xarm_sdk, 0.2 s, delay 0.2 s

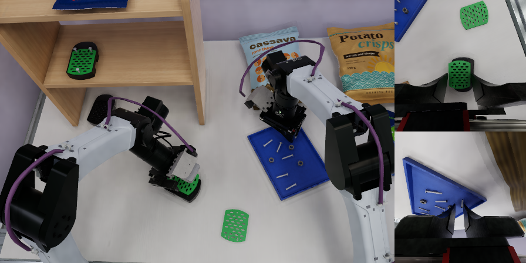R 407 -190 16, -4 -1 -100, 83 -56 -2, 20. L 270 101 45, -26 -63 -74, -91 42 -4, 60. Camera -14 -12 852, 46 9 -88, 4 -100 -8
right.set_servo_cartesian([406.6, -190.2, 15.8, -178.6, 2.0, 55.7])
right.set_gripper_position(191)
left.set_servo_cartesian([269.6, 100.6, 44.9, -177.0, -42.5, -116.9])
left.set_gripper_position(580)

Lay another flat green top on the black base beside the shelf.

right.set_servo_cartesian([406.4, -190.3, 15.9, -178.6, 1.9, 55.7])
right.set_gripper_position(196)
left.set_servo_cartesian([261.2, 98.5, 41.7, -180.4, -44.7, -115.9])
left.set_gripper_position(182)
